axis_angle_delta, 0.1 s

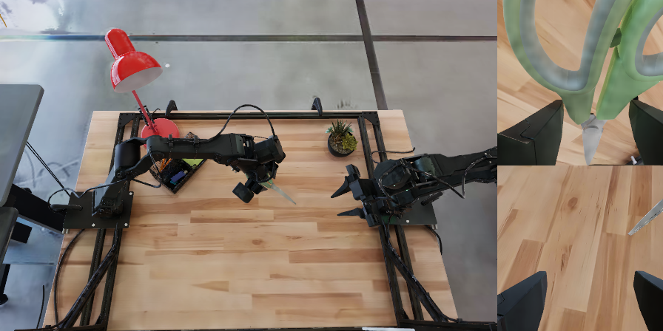R -41 -244 179, -16 75 -65, 98 20 0, 50. L 55 -54 114, -4 -43 -90, 72 -64 27, 36. Camera -305 23 1026, 42 -2 -91, -2 -100 1

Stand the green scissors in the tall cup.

right position: 0.0 0.0 0.0; gripper: 5.0
left position: 2.6 4.9 3.6; rotation: 0.09 -0.84 -0.54 16.1; gripper: 0.0
